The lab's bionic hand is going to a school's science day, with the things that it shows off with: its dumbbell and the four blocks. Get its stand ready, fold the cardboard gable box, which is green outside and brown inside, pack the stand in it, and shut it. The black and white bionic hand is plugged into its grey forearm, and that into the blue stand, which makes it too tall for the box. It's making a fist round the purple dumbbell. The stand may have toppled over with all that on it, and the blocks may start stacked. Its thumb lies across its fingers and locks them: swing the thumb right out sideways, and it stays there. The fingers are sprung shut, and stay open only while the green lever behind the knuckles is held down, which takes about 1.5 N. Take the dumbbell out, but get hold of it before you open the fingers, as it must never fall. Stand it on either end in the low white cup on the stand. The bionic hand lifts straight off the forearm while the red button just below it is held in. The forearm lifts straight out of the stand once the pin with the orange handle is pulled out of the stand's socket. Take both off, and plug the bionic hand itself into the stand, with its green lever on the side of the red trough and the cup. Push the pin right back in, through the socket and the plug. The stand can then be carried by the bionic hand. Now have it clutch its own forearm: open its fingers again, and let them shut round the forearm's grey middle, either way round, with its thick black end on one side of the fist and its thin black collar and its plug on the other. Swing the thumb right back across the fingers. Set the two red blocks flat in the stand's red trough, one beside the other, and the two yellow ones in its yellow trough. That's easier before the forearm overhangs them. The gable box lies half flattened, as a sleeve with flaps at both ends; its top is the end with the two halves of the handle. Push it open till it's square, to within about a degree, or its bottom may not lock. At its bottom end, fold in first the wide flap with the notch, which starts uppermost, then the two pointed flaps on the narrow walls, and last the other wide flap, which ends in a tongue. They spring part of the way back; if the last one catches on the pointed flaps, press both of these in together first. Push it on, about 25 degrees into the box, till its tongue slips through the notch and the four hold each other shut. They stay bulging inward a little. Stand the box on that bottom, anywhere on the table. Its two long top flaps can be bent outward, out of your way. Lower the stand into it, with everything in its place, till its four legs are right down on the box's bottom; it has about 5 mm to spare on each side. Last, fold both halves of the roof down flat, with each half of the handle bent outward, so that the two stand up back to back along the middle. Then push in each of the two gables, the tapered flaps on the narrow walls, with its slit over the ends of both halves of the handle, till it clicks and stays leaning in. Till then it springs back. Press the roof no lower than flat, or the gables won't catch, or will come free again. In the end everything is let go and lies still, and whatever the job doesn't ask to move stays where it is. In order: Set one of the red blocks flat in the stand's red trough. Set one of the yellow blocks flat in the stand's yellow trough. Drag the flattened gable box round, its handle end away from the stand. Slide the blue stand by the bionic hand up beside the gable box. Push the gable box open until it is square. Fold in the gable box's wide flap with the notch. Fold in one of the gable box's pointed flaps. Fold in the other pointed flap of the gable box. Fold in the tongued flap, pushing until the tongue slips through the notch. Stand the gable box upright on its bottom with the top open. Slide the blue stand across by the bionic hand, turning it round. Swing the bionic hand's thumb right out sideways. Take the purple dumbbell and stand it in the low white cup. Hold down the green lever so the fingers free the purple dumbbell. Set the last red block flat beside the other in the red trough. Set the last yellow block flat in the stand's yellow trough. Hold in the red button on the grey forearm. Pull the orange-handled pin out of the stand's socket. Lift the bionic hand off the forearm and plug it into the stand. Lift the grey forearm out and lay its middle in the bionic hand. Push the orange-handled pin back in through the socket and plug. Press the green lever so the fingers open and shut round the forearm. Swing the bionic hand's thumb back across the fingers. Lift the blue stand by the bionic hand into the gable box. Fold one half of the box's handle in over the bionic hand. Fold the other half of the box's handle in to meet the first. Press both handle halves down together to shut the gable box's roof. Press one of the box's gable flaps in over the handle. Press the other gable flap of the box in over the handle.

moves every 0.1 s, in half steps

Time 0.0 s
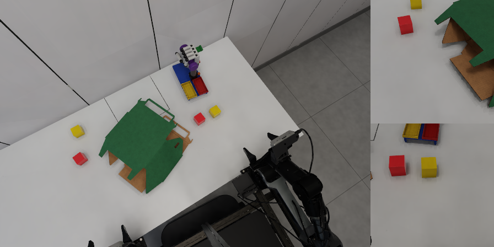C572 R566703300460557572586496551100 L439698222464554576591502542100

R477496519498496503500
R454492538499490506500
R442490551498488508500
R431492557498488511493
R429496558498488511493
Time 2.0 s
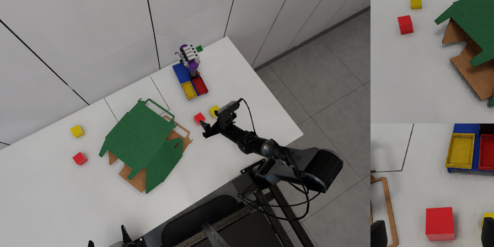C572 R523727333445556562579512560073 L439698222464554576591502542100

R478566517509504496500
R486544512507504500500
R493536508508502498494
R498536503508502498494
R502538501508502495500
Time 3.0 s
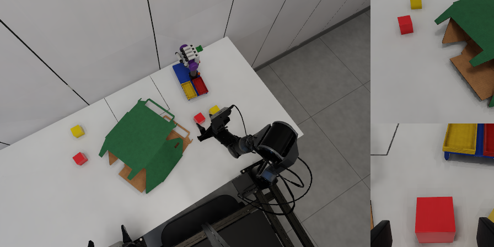C572 R521742335449553567580502559066 L439698222464554576591502542100

R503518499504500498500
R503516499
R503510499
R503506499
R501502498
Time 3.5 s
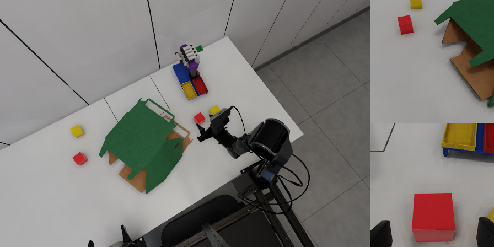C572 R521744335450553568581501559066 L439698222464554576591502542100

R502502497
R502502497
R502502497
hold
hold
hold
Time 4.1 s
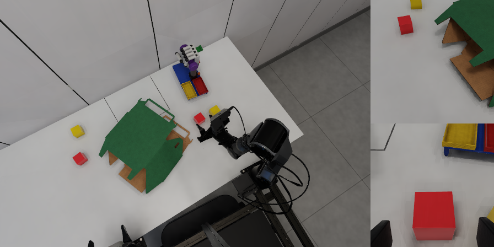C572 R521744335449553568580500560066 L439698222464554576591502542100

hold
hold
R493516512501502498492
R486530520501502498492
R480532525502502501495
R478524526
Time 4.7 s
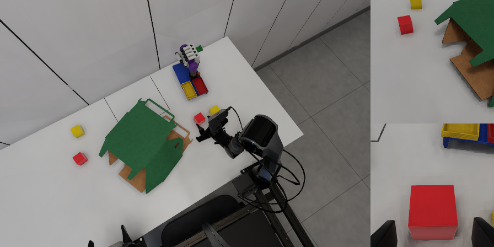C572 R520750336451554569581499559058 L439698222464554576591502542100

R480516523
R481510521
R482506519
R484504519
R484504519
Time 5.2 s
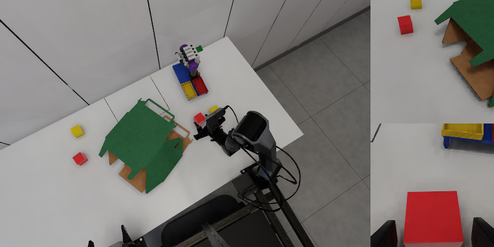C572 R518753340451554569581499558058 L439698222464554576591502542100

R484504519
R484502516
R486500512
R490498508
R493496508
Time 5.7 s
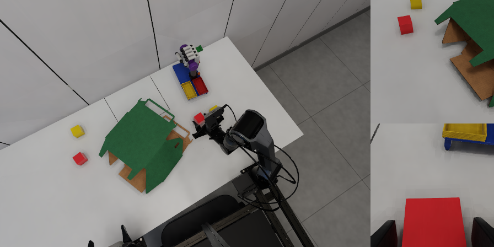C572 R516754341451553569581499558058 L439698222464554576591502542100

R494496506
R492496505
R492496505
R492496505
R496498502
hold
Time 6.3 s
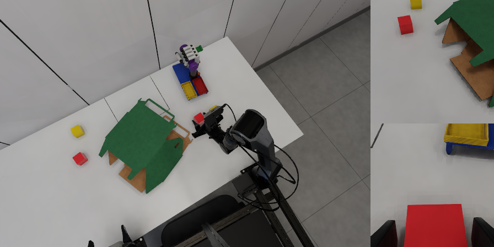C572 R516753342450553569581500559058 L439698222464554576591502542100

hold
hold
R500500500500502500460
R500500500500502500460
R501460503500502500460
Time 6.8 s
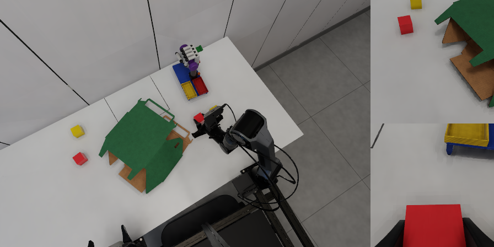C572 R515753342450553569581500559039 L439698222464554576591502542100

R503420506500502500461
R506420534501506498461
R509442559499510497461
R510466566499512497490
R511476572499512497490
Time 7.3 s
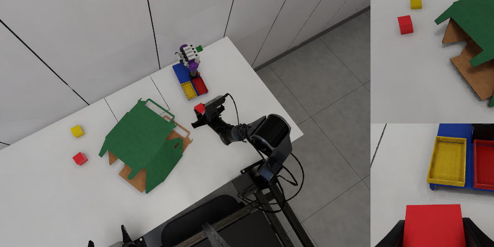C572 R516742349453553571584500555039 L439698222464554576591502542100

R510482578501512498490
R508484577501512498490
R507488579501510498490
R507492579499510497490
R506494576499510497490
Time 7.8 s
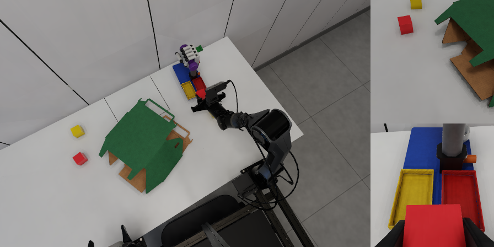C572 R518738368461552576589501545040 L439698222464554576591502542100

R504494576499510497490
R505496575499510497490
R506496569499510497490
R506498545499506497490
R502506536
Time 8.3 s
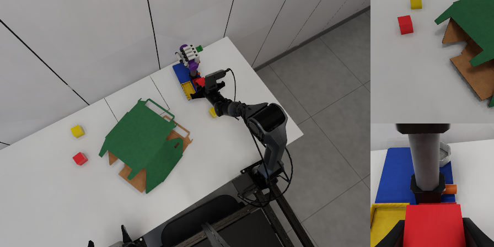C572 R518737381466552578592500540040 L439698222464554576591502542100

R495512532498502499490
R493512531
R493508524
R493506519
R494508515
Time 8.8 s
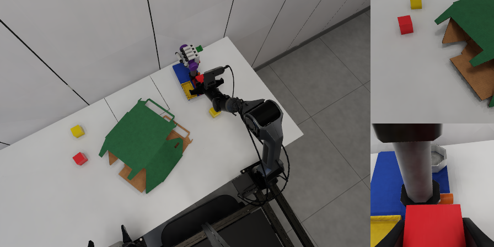C572 R517740387467552578592500539040 L439698222464554576591502542100

R492508514
R492508514
R492506514
R493504512
R495502509
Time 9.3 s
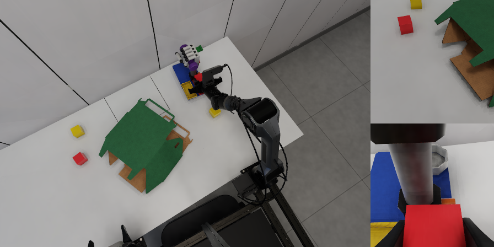C572 R516742389467553578592500539040 L439698222464554576591502542100

R497500505
hold
hold
hold
hold
hold
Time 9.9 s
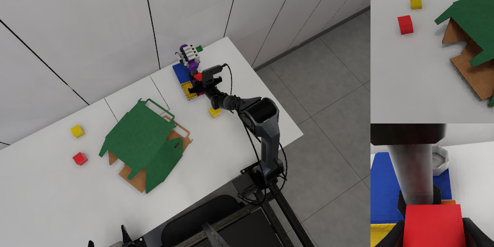C572 R516742390467553578592500539040 L439698222464554576591502542100

hold
hold
R502504497
R501510494
R503510495
R503508495
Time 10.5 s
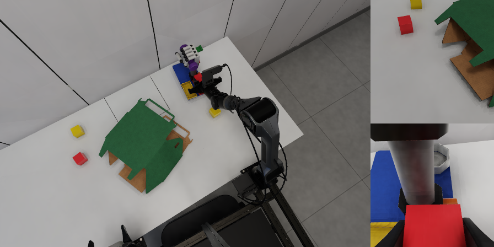C572 R516743389466553578592500540040 L439698222464554576591502542100

R503514495
R502518497
R502522497
R502522497
R502516497
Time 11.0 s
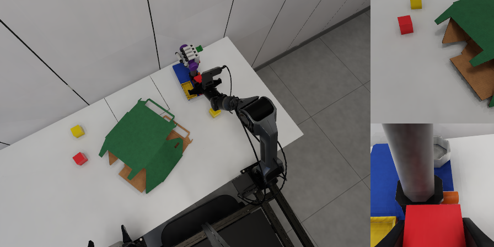C572 R516745389466553578592500540040 L439698222464554576591502542100

R502510497
R502504497
R502502497
R502502497
R498502503
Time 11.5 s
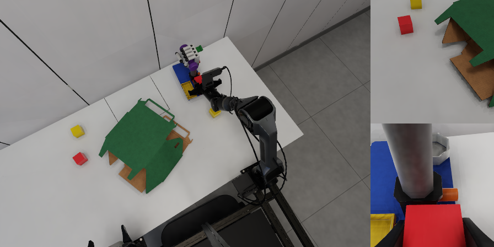C572 R516747389467553578592500540040 L439698222464554576591502542100

R495502509
R493500512
R493496512
R495494509
R497498505
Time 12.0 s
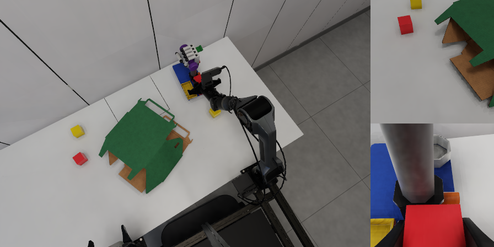C572 R515747390466552578592500540040 L439698222464554576591502542100

R498498503
hold
hold
hold
hold
hold
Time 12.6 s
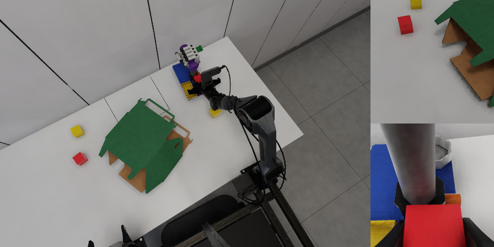C572 R515747390466553578592500540040 L439698222464554576591502542100

hold
R502500501500502500514
R502500501500502500510
R511486478500502500508
R520472454
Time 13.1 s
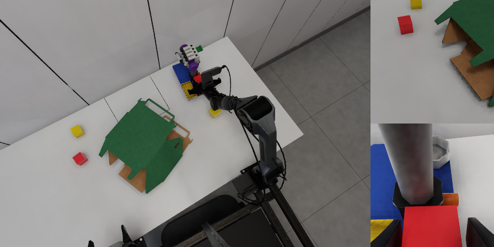C572 R516746389467553578592499539049 L439698222464554576591502542100

R530458434
R529450427
R530450425502496501500
R530454425502492501500
R534458427502490501500
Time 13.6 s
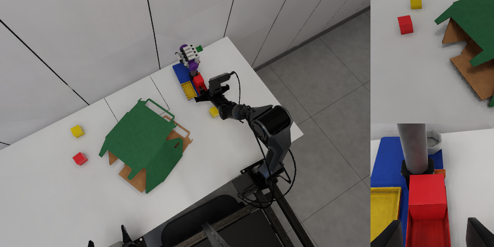C572 R523737375466554577592499540049 L439698222464554576591502542100

R536472424502488501509
R538486420500488500509
R542494418500488500505
R525496445502492501500
R524506447503492502500
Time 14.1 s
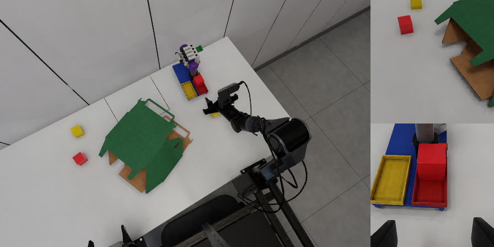C572 R531734361461554574588499547058 L439698222464554576591502542100

R526518444503490502500
R534524434503490502500
R523518449502492504500
R517516459502492504508
R512516468502494504508
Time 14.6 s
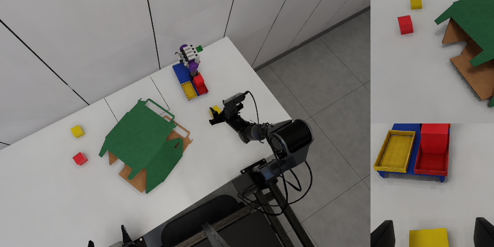C572 R536738351458553573586499551063 L439698222464554576591502542100

R512522468501494503500
R511524469
R509522473
R507518476499496502500
R506516478
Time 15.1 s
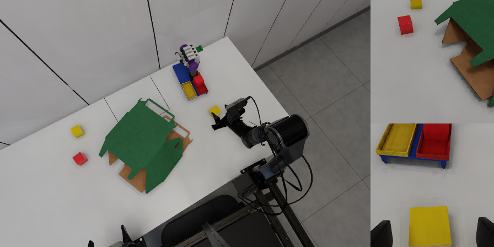C572 R539742347456553573585499552065 L439698222464554576591502542100

R506514478
R506514478
R506516478500496500500
R503512483
R501508487
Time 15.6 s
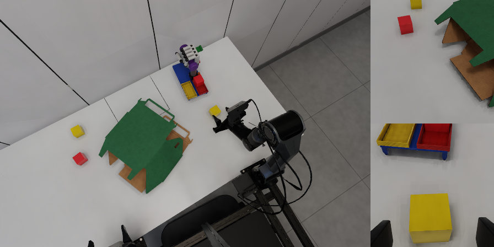C572 R540744345455552573585499553065 L439698222464554576591502542100

R500504488
R500504488
R500504488
R500504488
R500504493
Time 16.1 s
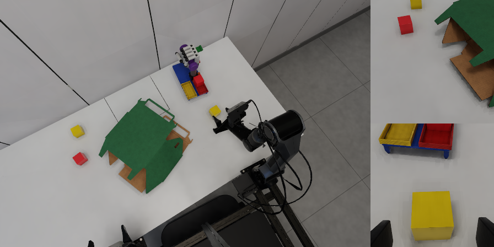C572 R540744344455552572584499554065 L439698222464554576591502542100

R500502496
hold
hold
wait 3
R490516513500498500492
R485528521500498500492
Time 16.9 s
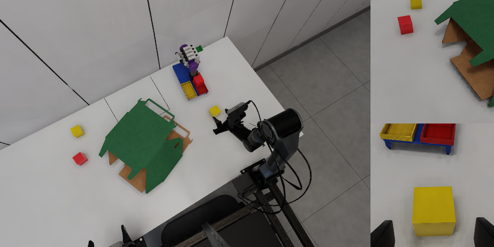C572 R540746344454554571584499554060 L439698222464554576591502542100

R480530530
R480522530
R482518527
R488510521
R489506519
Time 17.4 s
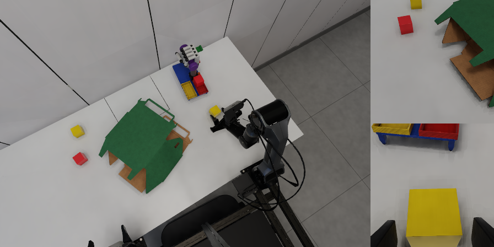C572 R537752348454554571584499555058 L439698222464554576591502542100

R489504519
R488504521
R486504520
R486506520
R488506516
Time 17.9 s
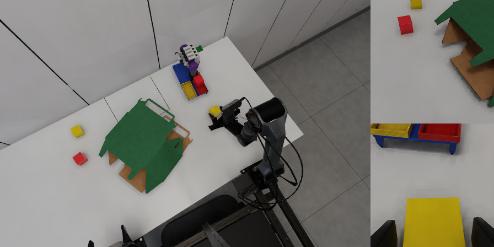C572 R535753351454553571583499555058 L439698222464554576591502542100

R491502511
R493500508
R494498506
R496498507
R496498507
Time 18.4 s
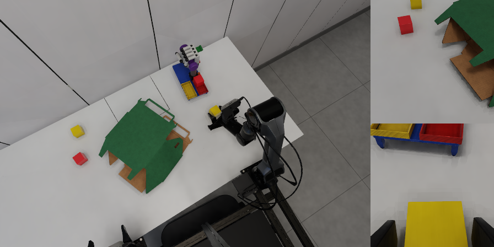C572 R535753351453553571583499555058 L439698222464554576591502542100

R499498506
hold
hold
hold
hold
R500502500499500502460
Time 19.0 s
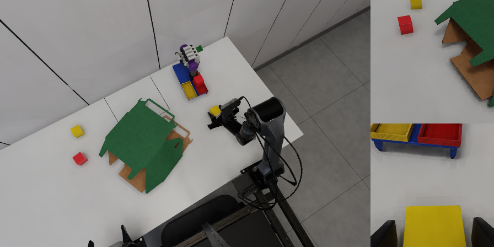C572 R535753352454553571584499555051 L439698222464554576591502542100

R500502500499500502460
R496456502499500502460
R491412507499502502461
R470416524499506502461
R450444538499508502461
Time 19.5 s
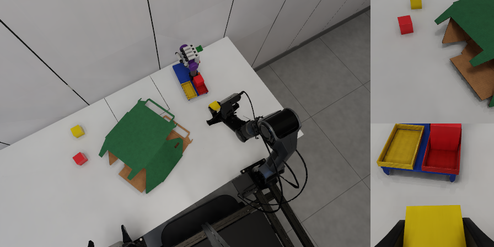C572 R531743354454553572584500554040 L439698222464554576591502542100

R439468548497510501490
R459478534500508500490
R457482537500508500490
R451486543502510501490
R438486554502512501490
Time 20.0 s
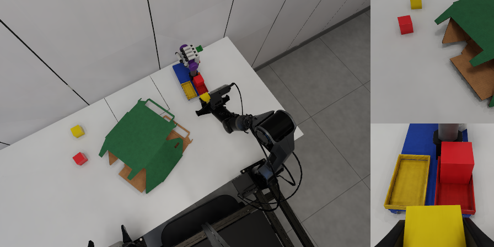C572 R520739363459553574588500548040 L439698222464554576591502542100

R456492539501508498490
R456494539501508498490
R449494542499510497490
R441490549500510500490
R455492536500508500490
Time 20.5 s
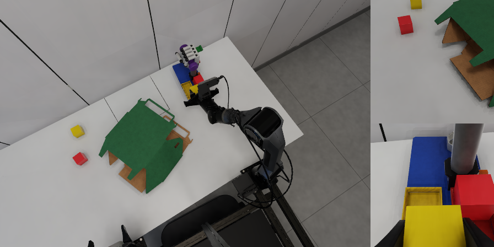C572 R510738373465553577591501541040 L439698222464554576591502542100

R468500534500506500490
R473506533
R473508533501502498490
R479506527
R484506523
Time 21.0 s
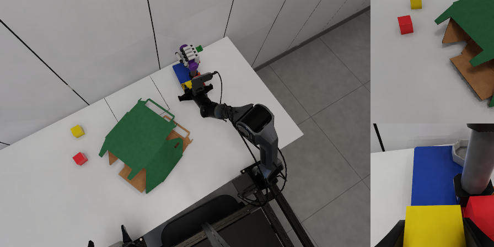C572 R504740379467553578592500539040 L439698222464554576591502542100

R489506519
R492506518
R494506518
R494504518
R494504518
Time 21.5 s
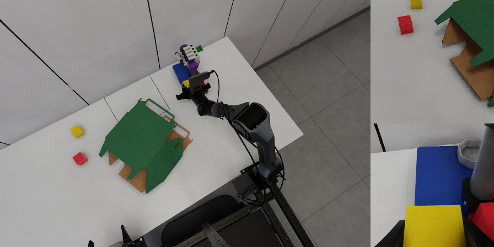C572 R502742381467554578592501539040 L439698222464554576591502542100

R498500515
R502498513
R501496510
R502494508
R502494508
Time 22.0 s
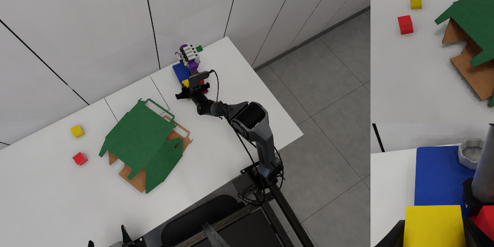C572 R502743382467554578592501539040 L439698222464554576591502542100

R503494506
R501494505
R501496503
R499496502
hold
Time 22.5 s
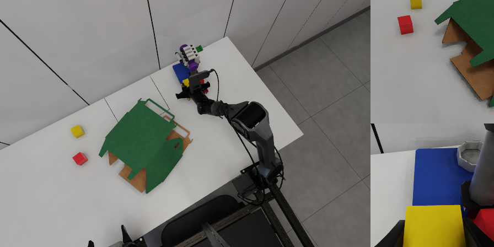C572 R502742383466553578592500540040 L439698222464554576591502542100

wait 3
R500504500
R501510498
R501510498
R503508499
R503514499
R504522500
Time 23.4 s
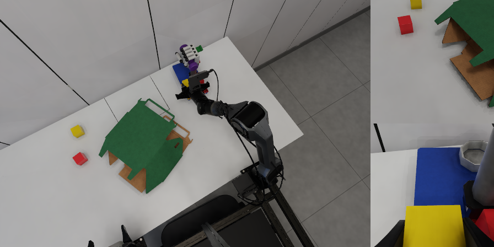C572 R501744383466553578591499541040 L439698222464554576591502542100

R504526500
R504524500
R504518500
R504514498
R504510498
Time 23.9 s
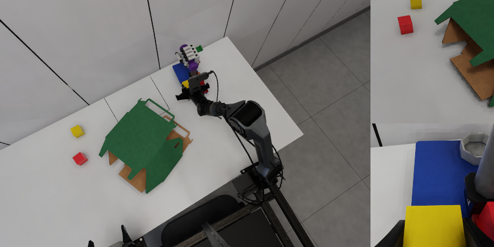C572 R502747383466553578592500540040 L439698222464554576591502542100

R504506498
R504506498
R501506503
R498506508
R497504510
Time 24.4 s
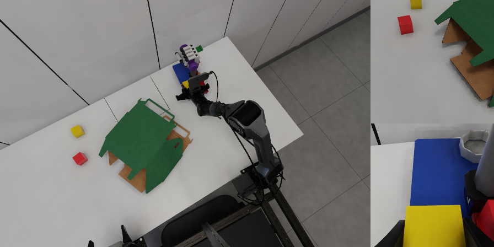C572 R501747383466553578592500540040 L439698222464554576591502542100

R497498510
R499498506
hold
hold
hold
hold
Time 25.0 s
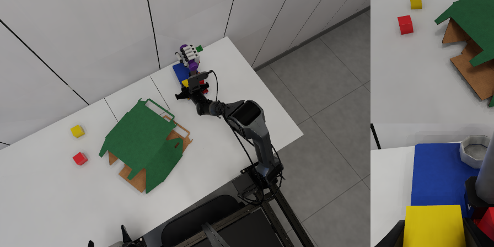C572 R501747384466552578592500540040 L439698222464554576591502542100

hold
hold
hold
hold
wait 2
R500500500500502500514
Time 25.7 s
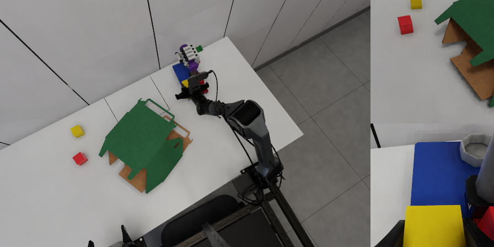C572 R501747384466553578592500540040 L439698222464554576591502542100

R499500502500502500510
R511486478500500500508
R519472453
R524458435498500503500
R519446428498500508500
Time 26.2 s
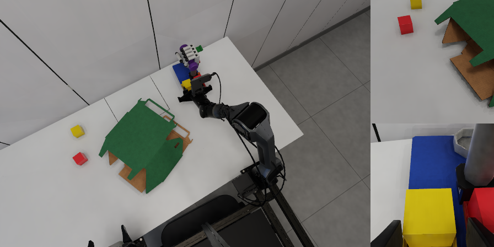C572 R505743378467554577592500540049 L439698222464554576591502542100

R501446440488502521500
R486450452477504531500
R475460460470506536500
R472468458465504535500
R468468460463504534500
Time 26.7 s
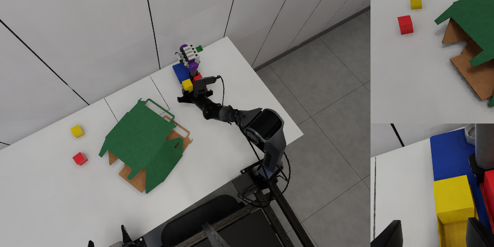C572 R503735370460558571592522533049 L439698222464554576591502542100

R466466463463504531500
R464466462462504529500
R464468462460506528500
R465470461458508524504
R466472459455510522500
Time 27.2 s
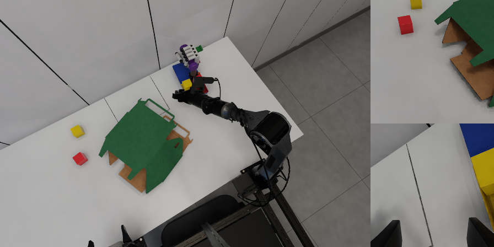C572 R495729363449567554585550519052 L439698222464554576591502542100

R466476459453514516500
R467478457452516511500
R467484457455516506500
R463488453455516501500
R462496450455518497500
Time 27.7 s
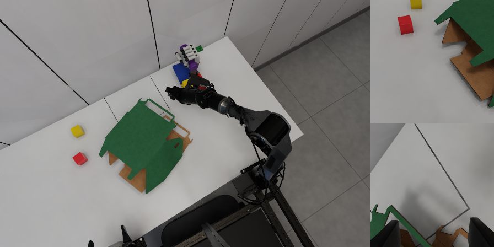C572 R487724356449577537580559490053 L439698222464554576591502542100

R465506449455520490500
R467514450458524484505
R469518451460526481505
R472520453467526478500
R478520459473524479500
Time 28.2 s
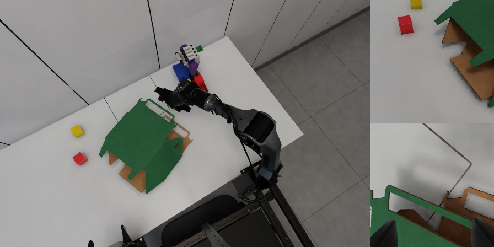C572 R479726348461589523581545462057 L439698222464554576591502542100

R483520466479522481500
R493514477488514486500
R497514482492512486500
R496514484494510487500
R494512483494512487500
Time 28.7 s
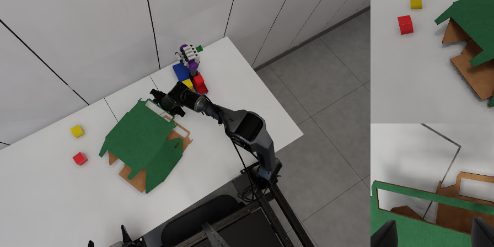C572 R476728344470594519579535450057 L439698222464554576591502542100

R494512483494512487500
R494514483494512487500
R494514483494512487500
R499512486496508491500
R503508490498504492500
